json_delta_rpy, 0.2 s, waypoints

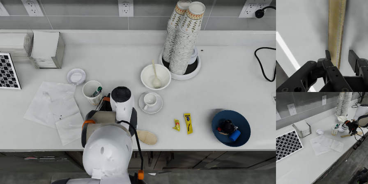R 485 -23 15, 1 0 -100, 91 -42 1, 36. Camera 122 -73 1075, 46 -1 -89, 0 -100 1

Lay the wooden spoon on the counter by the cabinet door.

{"arm": {"position": {"x": -1.7, "y": -1.5, "z": 0.9}, "rotation": {"roll": 0.2, "pitch": 0.2, "yaw": -0.1}}}
